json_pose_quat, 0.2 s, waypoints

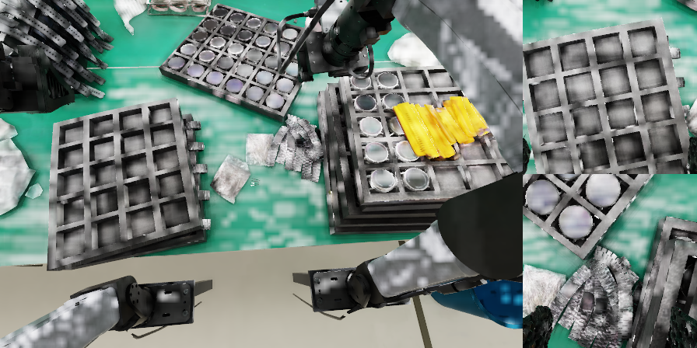R 407 -154 203, 38 6 -92, 14 -99 -1, 72. L 277 273 306, 49 0 -87, 1 -100 0, 94. Camera 51 -2 547, 38 -6 -92, -7 -100 3
{"right": {"position": [0.407, -0.154, 0.203], "rotation": [0.017, -0.978, -0.069, -0.196], "gripper": 0.072}, "left": {"position": [0.277, 0.273, 0.306], "rotation": [0.001, 0.967, 0.003, 0.254], "gripper": 0.094}}

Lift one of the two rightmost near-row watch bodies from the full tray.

{"right": {"position": [0.431, -0.136, 0.188], "rotation": [0.017, -0.976, -0.077, -0.201], "gripper": 0.067}}
